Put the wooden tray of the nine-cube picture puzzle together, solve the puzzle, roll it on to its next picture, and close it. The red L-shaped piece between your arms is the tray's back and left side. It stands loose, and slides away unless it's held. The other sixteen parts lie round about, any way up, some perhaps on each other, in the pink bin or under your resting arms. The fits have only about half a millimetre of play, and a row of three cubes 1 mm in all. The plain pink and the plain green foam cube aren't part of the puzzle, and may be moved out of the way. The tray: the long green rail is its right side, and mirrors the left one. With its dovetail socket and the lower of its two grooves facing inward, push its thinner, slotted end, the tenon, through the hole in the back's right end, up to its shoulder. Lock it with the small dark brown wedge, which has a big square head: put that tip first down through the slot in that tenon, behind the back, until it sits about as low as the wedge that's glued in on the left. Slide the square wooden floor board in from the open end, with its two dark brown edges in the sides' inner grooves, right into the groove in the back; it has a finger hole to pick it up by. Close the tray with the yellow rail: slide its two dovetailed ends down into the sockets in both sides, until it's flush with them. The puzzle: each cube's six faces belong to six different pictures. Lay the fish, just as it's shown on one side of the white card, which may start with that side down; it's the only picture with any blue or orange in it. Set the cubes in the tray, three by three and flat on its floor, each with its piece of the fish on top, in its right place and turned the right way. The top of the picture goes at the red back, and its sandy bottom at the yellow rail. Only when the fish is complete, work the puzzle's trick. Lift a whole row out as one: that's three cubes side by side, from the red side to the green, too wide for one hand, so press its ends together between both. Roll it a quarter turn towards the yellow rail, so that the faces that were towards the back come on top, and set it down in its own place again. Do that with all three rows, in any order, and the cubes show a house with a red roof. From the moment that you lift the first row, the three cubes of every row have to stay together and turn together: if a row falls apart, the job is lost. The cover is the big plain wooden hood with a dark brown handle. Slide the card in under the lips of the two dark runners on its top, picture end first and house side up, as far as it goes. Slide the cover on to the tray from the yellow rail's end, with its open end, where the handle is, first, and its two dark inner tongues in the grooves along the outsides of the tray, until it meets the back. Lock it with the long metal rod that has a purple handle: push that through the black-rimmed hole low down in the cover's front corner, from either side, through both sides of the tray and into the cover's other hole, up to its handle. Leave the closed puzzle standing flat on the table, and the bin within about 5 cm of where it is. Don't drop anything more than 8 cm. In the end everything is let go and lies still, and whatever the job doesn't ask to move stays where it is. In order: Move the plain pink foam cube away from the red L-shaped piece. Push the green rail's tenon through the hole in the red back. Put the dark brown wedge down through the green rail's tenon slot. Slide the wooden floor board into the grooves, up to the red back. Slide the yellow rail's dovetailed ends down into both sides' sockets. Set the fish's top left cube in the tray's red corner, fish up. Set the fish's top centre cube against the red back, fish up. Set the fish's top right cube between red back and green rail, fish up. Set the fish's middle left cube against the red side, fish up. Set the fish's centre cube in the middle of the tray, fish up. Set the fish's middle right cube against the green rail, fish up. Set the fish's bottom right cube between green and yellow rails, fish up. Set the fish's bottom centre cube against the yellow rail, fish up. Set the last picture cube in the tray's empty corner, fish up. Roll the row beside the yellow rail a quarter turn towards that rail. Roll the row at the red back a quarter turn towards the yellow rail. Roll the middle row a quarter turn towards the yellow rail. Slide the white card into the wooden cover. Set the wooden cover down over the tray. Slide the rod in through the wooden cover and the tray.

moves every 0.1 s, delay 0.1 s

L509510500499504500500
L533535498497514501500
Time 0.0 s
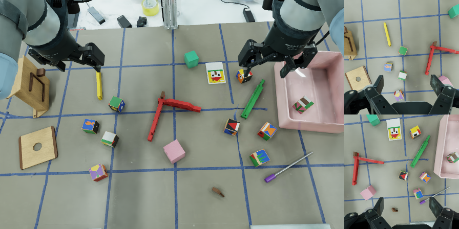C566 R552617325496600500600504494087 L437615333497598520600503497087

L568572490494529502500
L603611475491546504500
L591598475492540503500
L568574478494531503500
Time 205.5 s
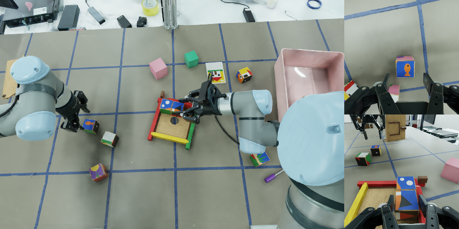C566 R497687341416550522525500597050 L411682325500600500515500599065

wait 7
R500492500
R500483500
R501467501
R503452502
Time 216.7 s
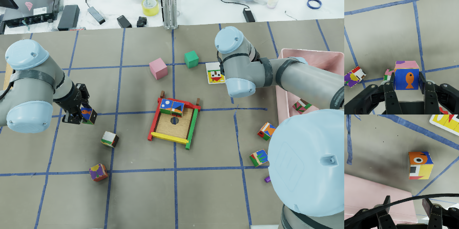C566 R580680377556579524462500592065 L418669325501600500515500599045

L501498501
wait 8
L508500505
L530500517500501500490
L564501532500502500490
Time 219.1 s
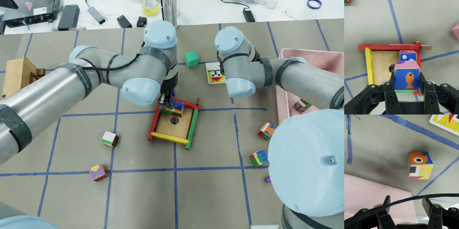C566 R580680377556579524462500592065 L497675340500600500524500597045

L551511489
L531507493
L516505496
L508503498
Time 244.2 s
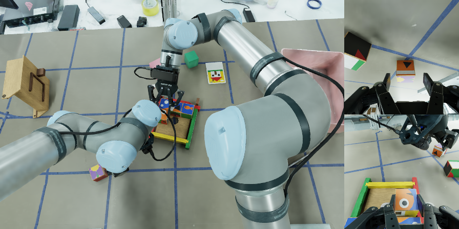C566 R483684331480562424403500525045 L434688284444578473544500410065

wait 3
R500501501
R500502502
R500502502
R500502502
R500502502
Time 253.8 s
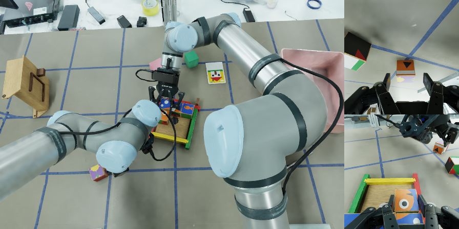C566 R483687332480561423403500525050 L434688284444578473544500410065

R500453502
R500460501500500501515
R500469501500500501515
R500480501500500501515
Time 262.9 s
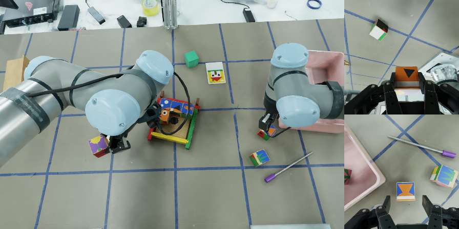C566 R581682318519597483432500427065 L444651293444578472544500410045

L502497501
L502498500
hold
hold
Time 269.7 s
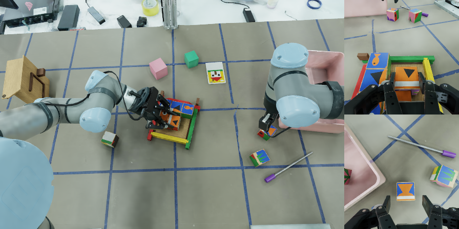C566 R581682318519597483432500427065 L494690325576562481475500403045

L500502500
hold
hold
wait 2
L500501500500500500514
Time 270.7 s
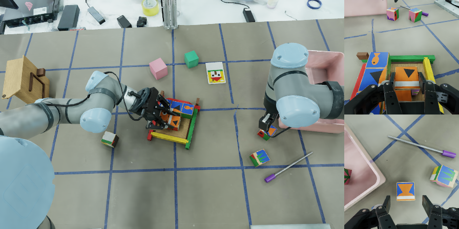C566 R581682318519597483432500427065 L494690325576562481475500403051

hold
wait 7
L500487500
L500475500
L500463500
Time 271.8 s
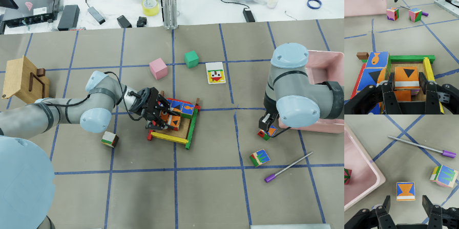C566 R581682318519597483432500427065 L494689325576562480475500403050

L500455500
L500461500500500500515
L500469500500500500515
L500480500500500500515
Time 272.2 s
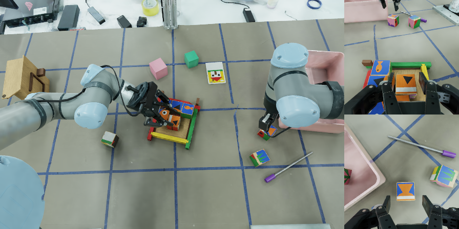C566 R581682318519597483432500427065 L494679325576562480475500403055

L500488500500500500515
L500494500
L500497500
hold
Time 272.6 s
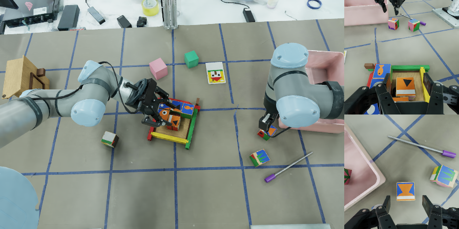C566 R581682318519597483432500427065 L494677325576562480475500403065

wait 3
L499499500501501500500
L498495499504503500500
L495490498510505501500
L492484496517509501500
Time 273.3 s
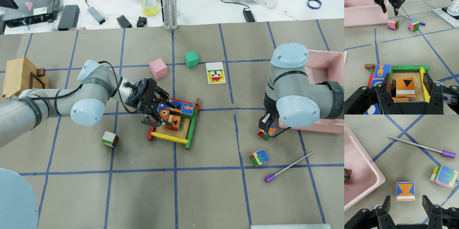C566 R581682318519597483432500427065 L494676325576562481474502403065

L488478494524512502500
L485472491530516503500
L481466489536519504500
L478462487541522506500
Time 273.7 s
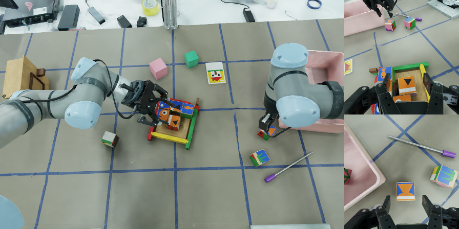C566 R581682318519597483432500427065 L491670324573567486464521409065

L476458485546525507500
L473456483549528509500
L471455481551530511500
L470454480553531514500
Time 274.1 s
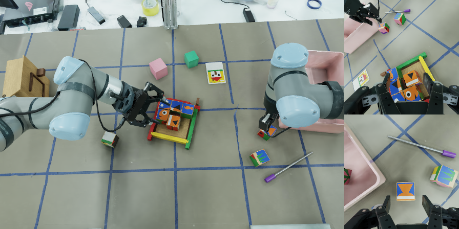C566 R581682318519597483432500427065 L485660320568574499445550433065

L468454479553532516500
L468455478553532519500
L467457477552532520500
L468459476550531522500
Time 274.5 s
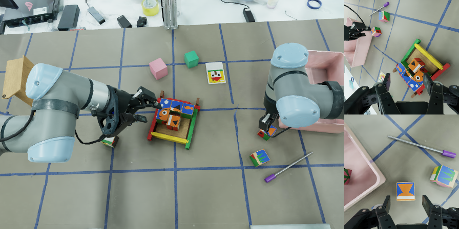C566 R581682318519597483432500427065 L478648315559579516425562477065

L468462476547529523500
L470464477544527524500
L471468478540525524500
L474471480536522523500
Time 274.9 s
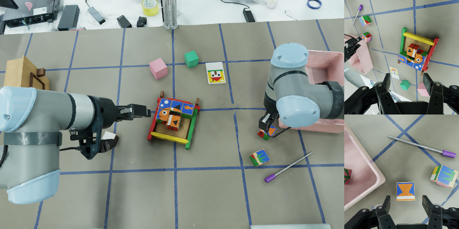C566 R581682318519597483432500427065 L471639310551579535414547519065

L476475482531519521500
L480480484526516519500
L483484487520512515500
L488489490515509511500
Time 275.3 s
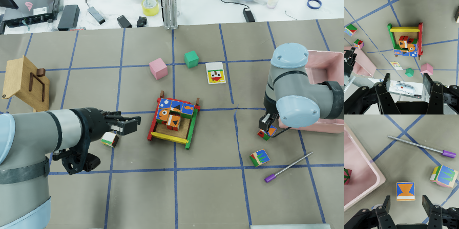C566 R581682318519597483432500427065 L465632305543576548413522543065

L492494494509506507500
L495497496505503504500
L497500498502501503500
L499501499
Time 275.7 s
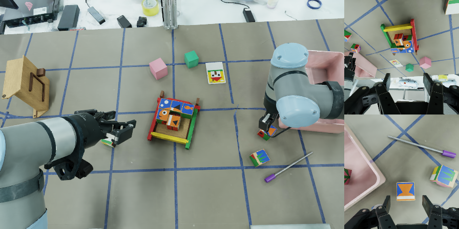C566 R581682318519597483432500427065 L463630304542575551413516547065

hold
hold
hold
hold
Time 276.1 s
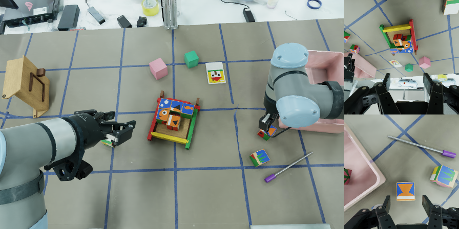C566 R581682318519597483432500427065 L463631304541576551413515547065

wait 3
R502513499
R505535496500499500500
R507546493
R506541494
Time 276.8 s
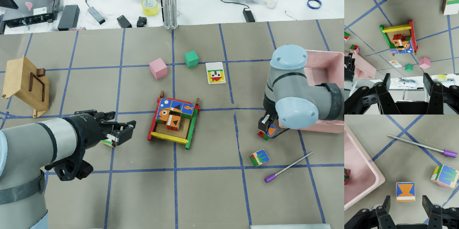C566 R581686317519597483432500427065 L463631304541576551413515547065

R505529495
R503517497
R502509498
R501505499
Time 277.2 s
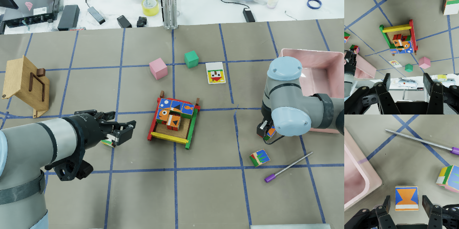C566 R582693316519597483432500426065 L463631304541576551413515547065

R501503499
hold
hold
hold
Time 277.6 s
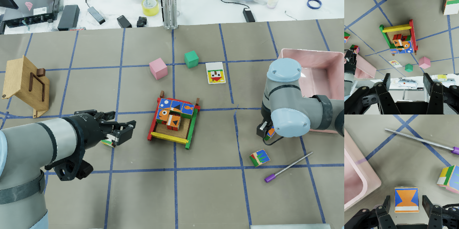C566 R582693316519597483432500426065 L463631304541576551413515547065

hold
hold
R500499500500500500460
R500499500500500500460
R500499500500500500460
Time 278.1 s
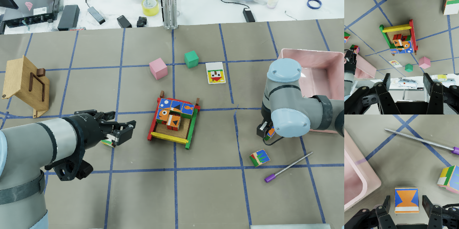C566 R582693316519597483432500426058 L463631304541576551413515547065

hold
R500499501500500500460
R500499501500500500460
R500499501500500500460
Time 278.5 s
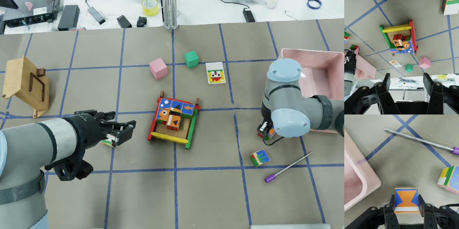C566 R582693316519597483432500426045 L463631304541576551413515547065

R500499501500500500460
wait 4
R500490500
R500481500
R496461500
R493445501
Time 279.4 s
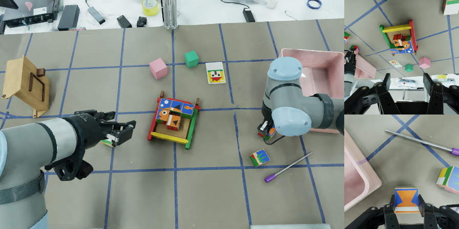C566 R582689316519597482432500426045 L463631304541576551413515547065

R481431501
R471423502
R474439501
R480457501
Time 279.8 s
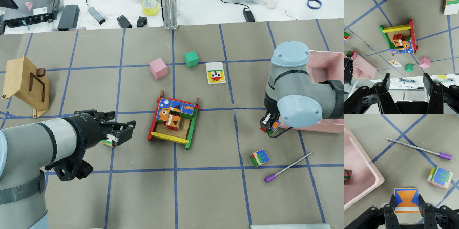C566 R578675317519597482432500426045 L463631304541576551413515547065

R488475500
R493487500
R496494500
R497497500
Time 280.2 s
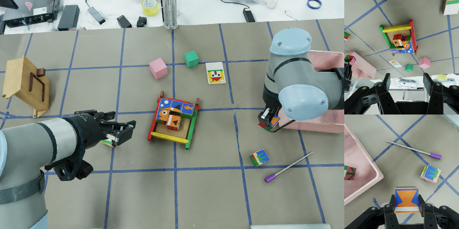C566 R575669317519597482432500426045 L463631304541576551413515547065

R498499500
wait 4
R493501503500498500490
R471502511500493500490
R437505521500485500490
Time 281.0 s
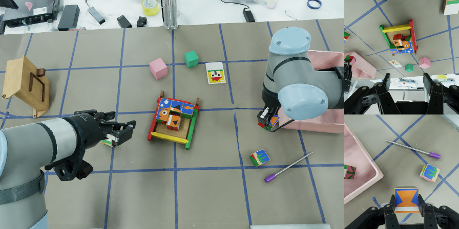C566 R574668317519597483433500426045 L463631304541576551413515547065

R399509528500478500490
R363514528500471500490
R384513521500476500490
R368517511500474500490
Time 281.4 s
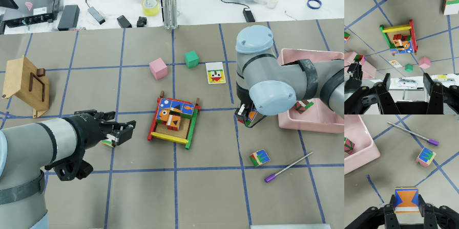C566 R546671325522597488450500413045 L463631304541576551413515547065

R363519500500474500490
R391516496500480500490
R394516490500480499490
R417514488500485499490
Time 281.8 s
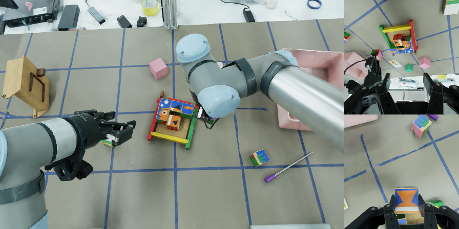C566 R520674325524597492465501406045 L463631304541576551413515547065

R441510490499489499490
R463507493499493500490
R481505496499496500490
R491503498
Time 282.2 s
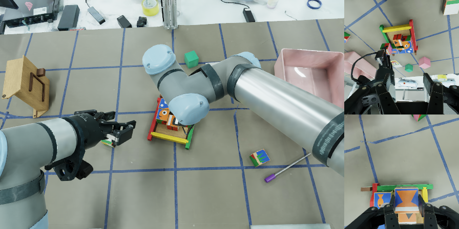C566 R506676323525597494474500404045 L463631304541576551413515547065

R496502499
R498502499
hold
hold
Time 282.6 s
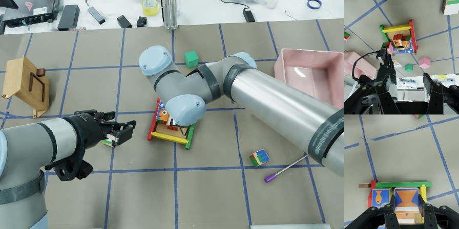C566 R505677322524597494475500403045 L463631304541576551413515547065

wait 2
R500511500
R501529501
R501538501
R501534500
R501524500
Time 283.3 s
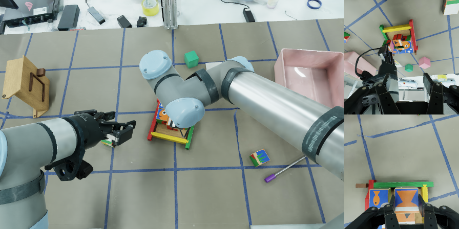C566 R505683322525597493475500403045 L463631304541576551413515547065

R501514500
R501507500
R501503500
hold
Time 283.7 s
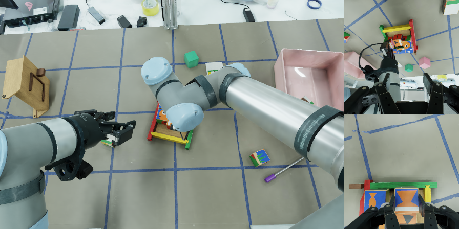C566 R505687322525597493475500403045 L463631304541576551413515547065

hold
R501497500
R500497500
R500497500
R500497500
R500497501
R500497501
R500497501
R500498501
R499498501
R499498501
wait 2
R498499500
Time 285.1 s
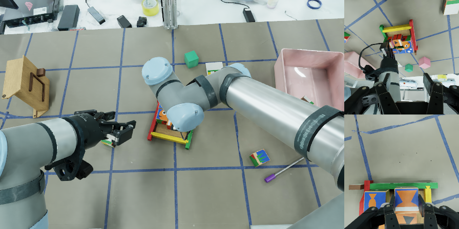C566 R506686323525597493475500403045 L463631304541576551413515547065

R497500501
R495500501
R494501501
R494503501
R495504501
R496504501
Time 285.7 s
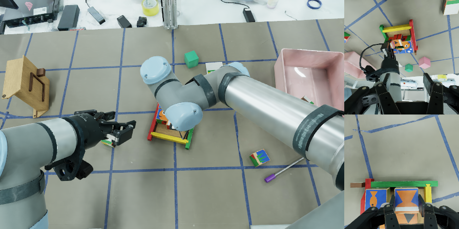C566 R504686323525597494475500403045 L463631304541576551413515547065

R497504500
R498504500
R498504499
R498505499
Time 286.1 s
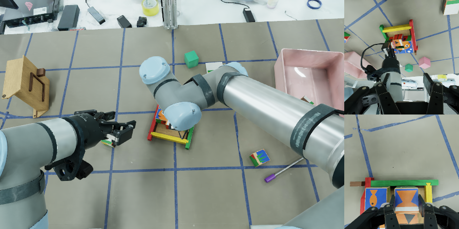C566 R504687323525597494475500403045 L463631304541576551413515547065

R499505499
R499506499
R499506499
R499506499
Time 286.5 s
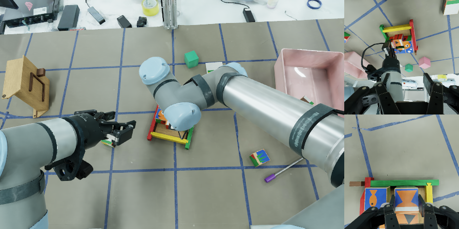C566 R504687323525597494475500403045 L463631304541576551413515547065

R499506499
R499506499
R499506499
R500506499
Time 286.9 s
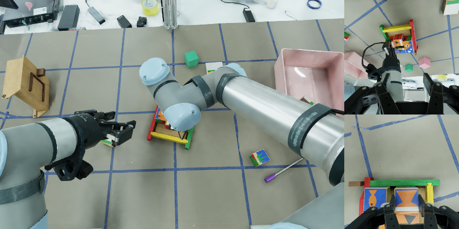C566 R504688324525597494475500403045 L463631304541576551413515547065

R500506499
R500506498
R500506498
R500506498
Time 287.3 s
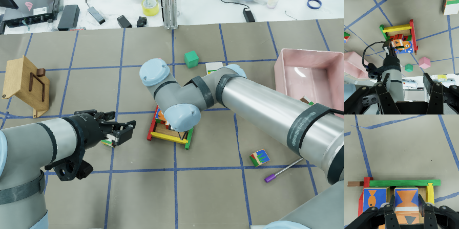C566 R504689323525597494475500403045 L463631304541576551413515547065

R500505499
R499504499
R499504499
R499503499
